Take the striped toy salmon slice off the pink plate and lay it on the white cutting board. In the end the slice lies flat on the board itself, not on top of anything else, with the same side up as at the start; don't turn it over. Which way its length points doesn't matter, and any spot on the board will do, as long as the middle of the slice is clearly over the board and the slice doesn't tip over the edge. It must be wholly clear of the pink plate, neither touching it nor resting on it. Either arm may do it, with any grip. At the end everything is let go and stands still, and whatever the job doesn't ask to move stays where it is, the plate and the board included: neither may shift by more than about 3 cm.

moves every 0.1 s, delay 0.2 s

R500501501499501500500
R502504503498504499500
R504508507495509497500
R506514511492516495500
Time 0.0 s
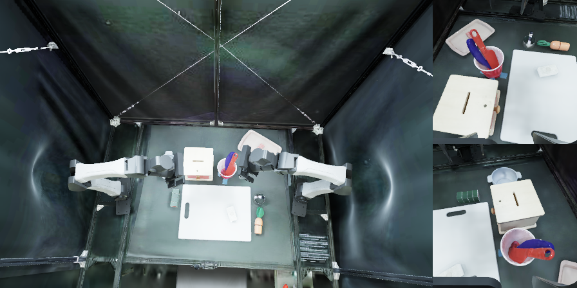C567 R530790340429569517524501597074 L464790332573568510512501401074

R509521516488522493500
R513529520485529490500
R517534522483534489500
R521536524482539488500
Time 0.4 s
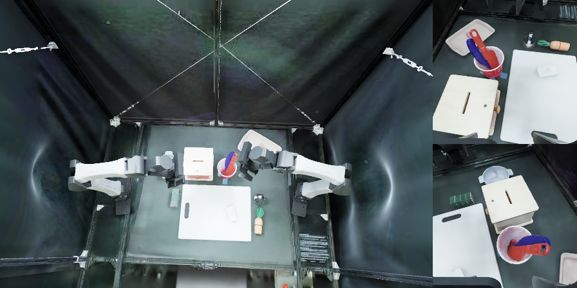C567 R531792343433571521537507593074 L464790332573568510512501401074

R524537525482543488500
R527538526482546488500
R529539526482549488500
R532538526484551488500
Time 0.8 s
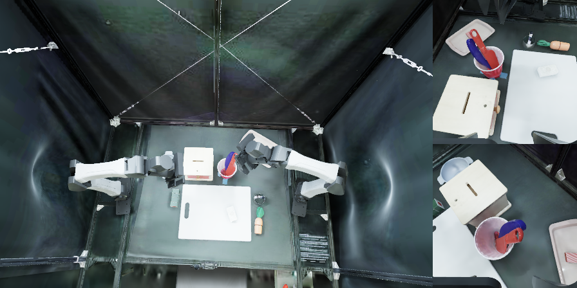C567 R535800352449580531569516571074 L464790332573568510512501401074

R533537526485553489500
R535535525488553489500
R536533525490553490500
R537531524492552490500
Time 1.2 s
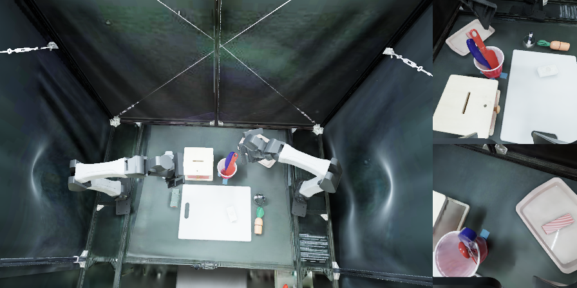C567 R542810361474589537595516527074 L464790332573568510512501401074

R538529522494550490500
R537527520496547489500
R536525517498543490500
R534522515499538490500
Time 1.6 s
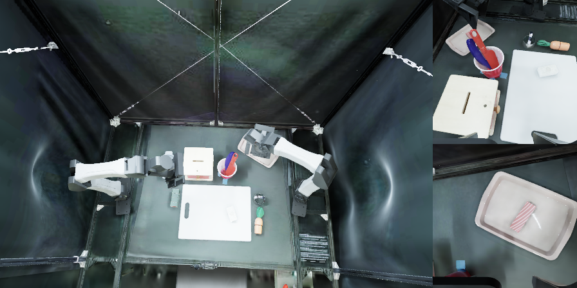C567 R551817370500593537597509477074 L464790332573568510512501401074

R531519513500533491500
R529517510500528491500
R524514507500522492500
R519511503500516493500
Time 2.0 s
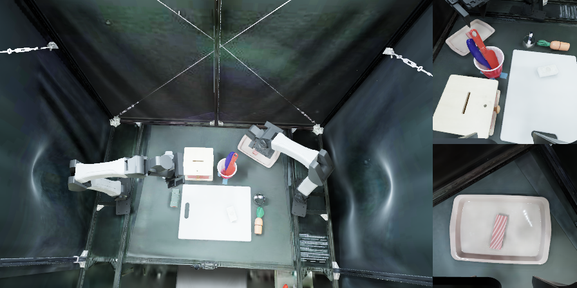C567 R559822376518593533582504443074 L464790332573568510512501401074

R514509500499510494500
R510508498498506495500
R509508498498504495500
R509508498498503495500
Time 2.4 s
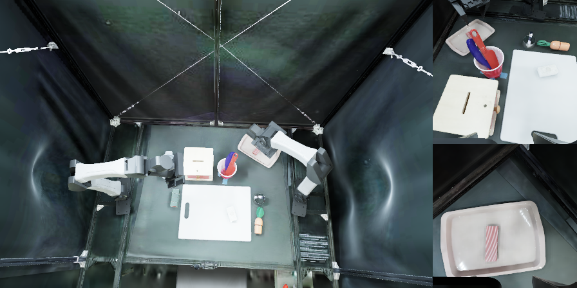C567 R562824378525591532574503432074 L464790332573568510512501401074

R508508498498502495500
R507507498498501496500
R505505498498501497500
R504503498
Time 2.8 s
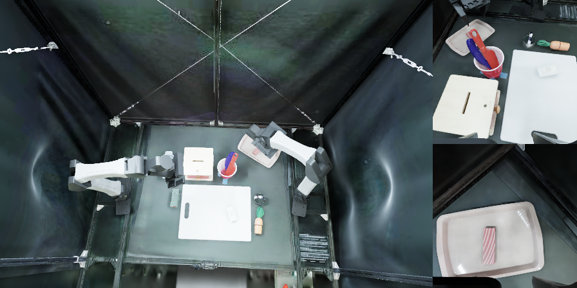C567 R563825378528591530572501431074 L464790332573568510512501401074

R503502498
R501501499
hold
hold
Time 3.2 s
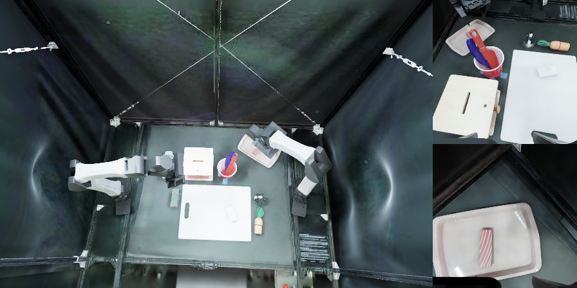C567 R564825378530591529571499430074 L464790332573568510512501401074

R495510506500499500476
R489520514500499500476
R486530521500499500488
R484532525501499502509
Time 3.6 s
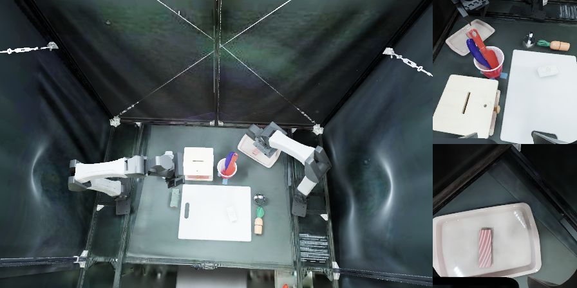C567 R564827378531591529571498430051 L464790332573568510512501401074

R485524523503499503500
R489519520504498504500
R492516516503498503500
R496516514502498503500
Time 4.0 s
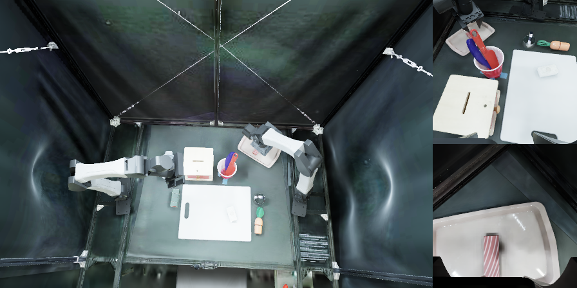C567 R562837383533591526570495429050 L464790332573568510512501401074

R497515512502498502500
R497512510502497502500
R496509508502497502500
R496508508502497502500
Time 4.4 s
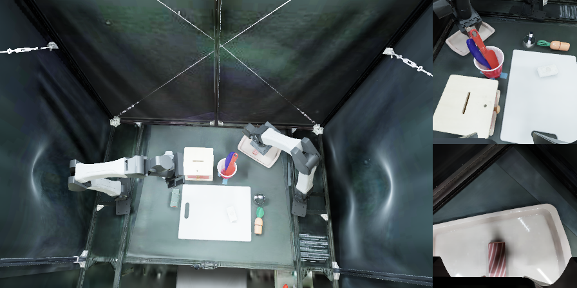C567 R562842386532591527570496428050 L464790332573568510512501401074

R497508508501497502500
R498508507501497501500
R499509507
R498506505
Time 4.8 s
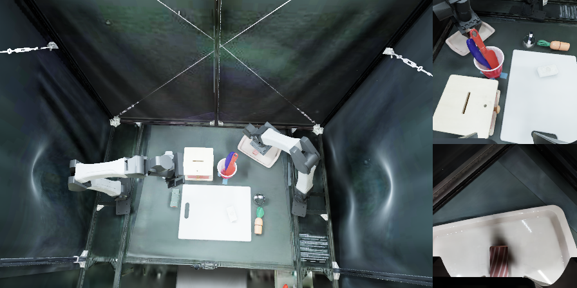C567 R562845387532591528570497429050 L464790332573568510512501401074

R497503504
R496501504
R496500504
R496500503
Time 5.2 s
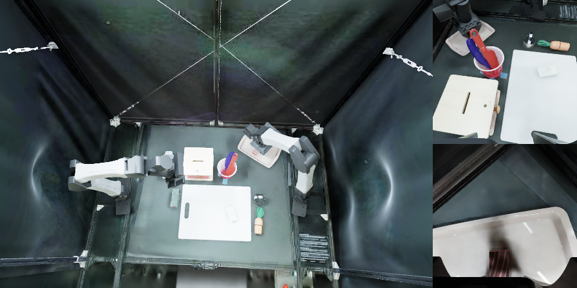C567 R563847388532591528570497429050 L464790332573568510512501401074

R497500503
R497500503
R498500502
hold
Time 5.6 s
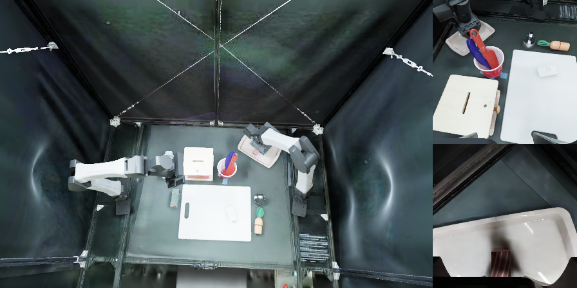C567 R562847388531591529571498430050 L464790332573568510512501401074

hold
hold
hold
R499500500500501500460
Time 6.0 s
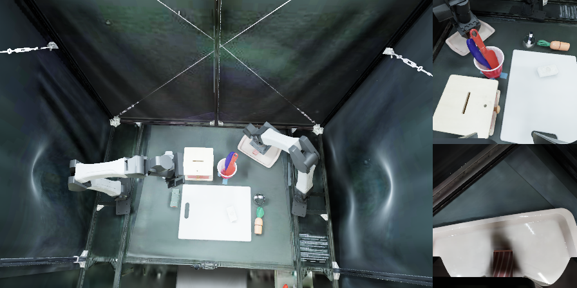C567 R562847389530591529572498431050 L464790332573568510512501401074

R499500500500501500460
R499500500500501500464
R500499500500500500478
R500499500500500500479
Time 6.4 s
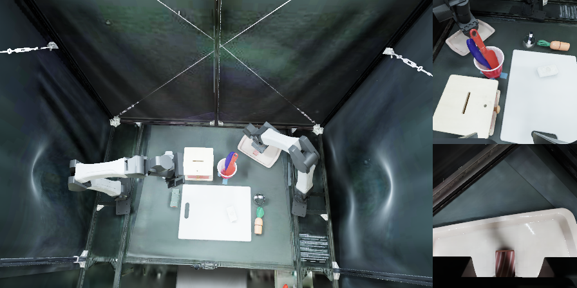C567 R562847389530591529572498431022 L464790332573568510512501401074

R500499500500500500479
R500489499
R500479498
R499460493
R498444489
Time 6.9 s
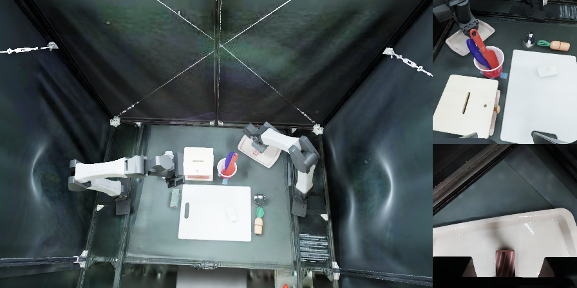C567 R562847389531591529572497431022 L464790332573568510512501401074

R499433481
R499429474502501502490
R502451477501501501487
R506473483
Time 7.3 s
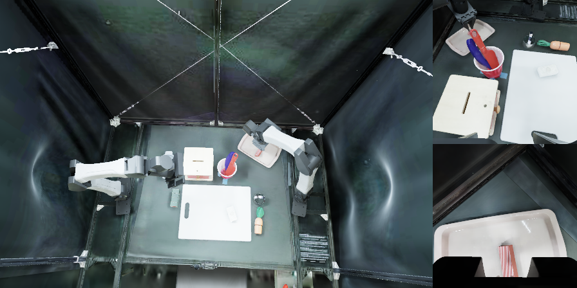C567 R561833387530591529572498431006 L464790332573568510512501401074

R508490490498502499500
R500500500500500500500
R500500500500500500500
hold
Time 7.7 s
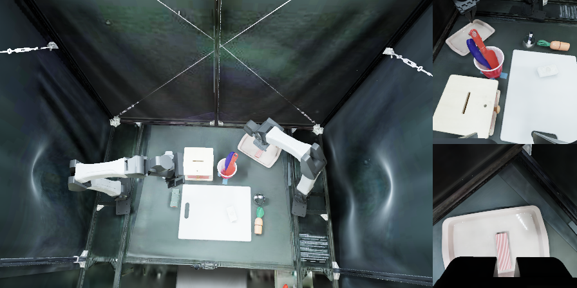C567 R561824382530591529572498431000 L464790332573568510512501401074

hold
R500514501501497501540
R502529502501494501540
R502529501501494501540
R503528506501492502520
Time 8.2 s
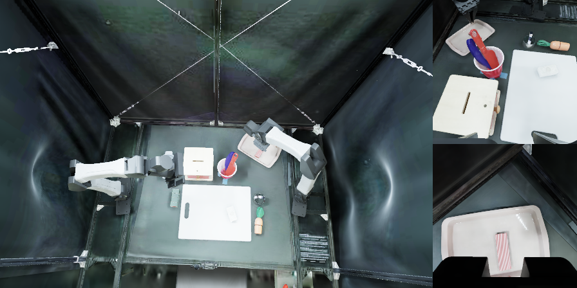C567 R561826382530591529573498432018 L464790332573568510512501401074

R499524512503492504500
R500527513503492504500
R500524510502492503500
R498520510502494503500
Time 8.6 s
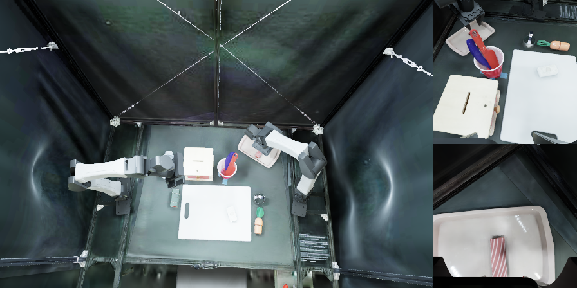C567 R564836382529591530577496436048 L464790332573568510512501401074

R498516509502495503500
R499514508501497502500
R500512505501497502500
R500512504
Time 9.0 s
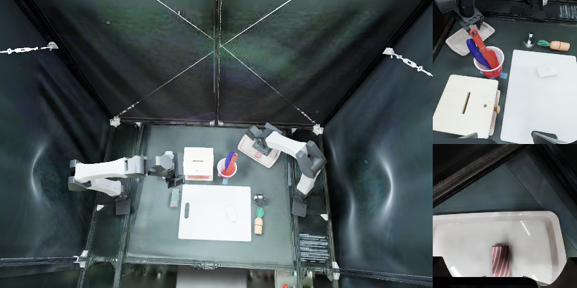C567 R564842385527591533580498440048 L464790332573568510512501401074

R501511503
R501511503
R502510503
R501508501
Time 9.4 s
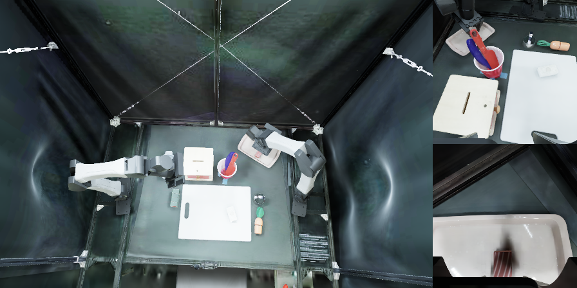C567 R564845386526590534581499441048 L464790332573568510512501401074

R501505499
R500504499
R501503498
R501503498
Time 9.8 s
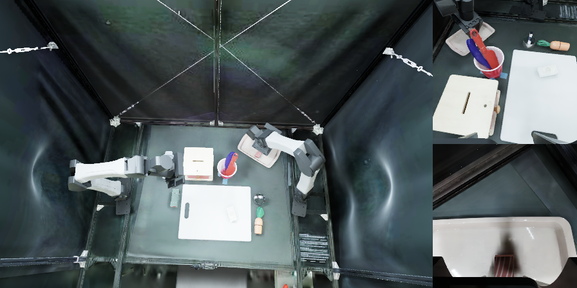C567 R565846387526590534581500441048 L464790332573568510512501401074

R501503498
hold
hold
hold
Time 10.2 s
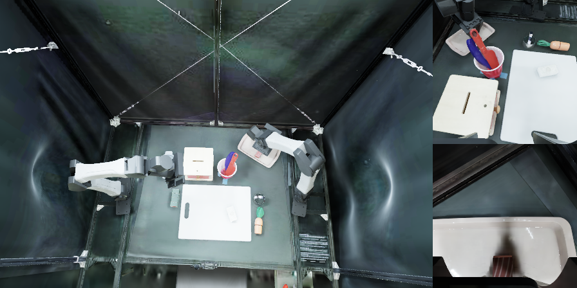C567 R565847387525591534581499441048 L464790332573568510512501401074

hold
hold
hold
R500499499500500500460
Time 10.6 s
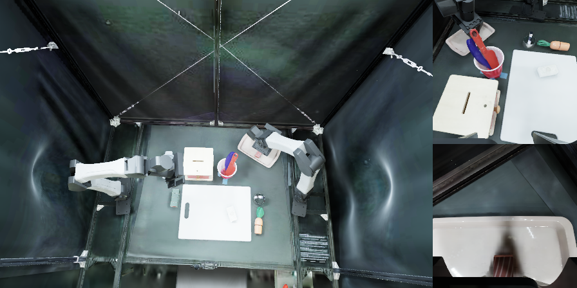C567 R565847387525591534581500442048 L464790332573568510512501401074

R500499500500500500460
R500499500500500500465
R500499499500500500479
R500499499500500500479
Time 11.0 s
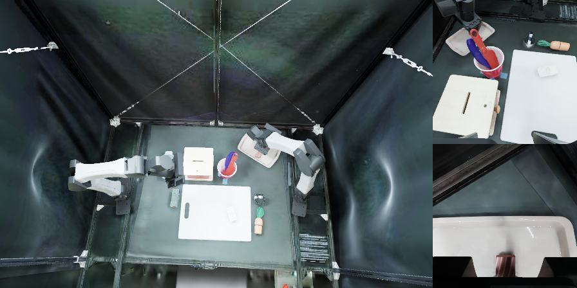C567 R565847387524591534581500442022 L464790332573568510512501401074

R500499500500500500479
R500489499
R500479498
R500460493
R497442490
R495432484
